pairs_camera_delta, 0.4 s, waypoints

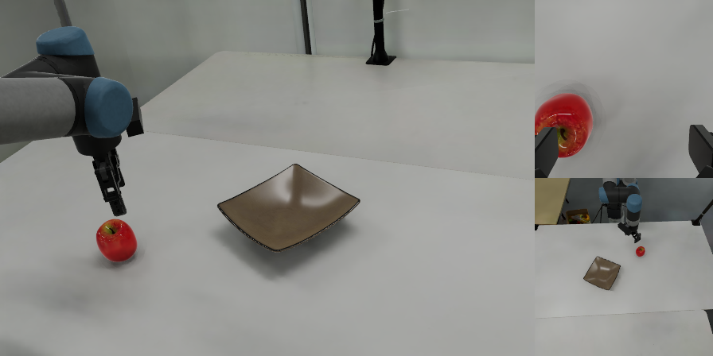R -261 34 1056, 16 82 54, 23 50 -83, 85. Camera 735, -15 -83 -53

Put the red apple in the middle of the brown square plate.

position x=-48 y=+31 z=+95 rotation rx=-0.6 ry=-0.1 rz=+0.2
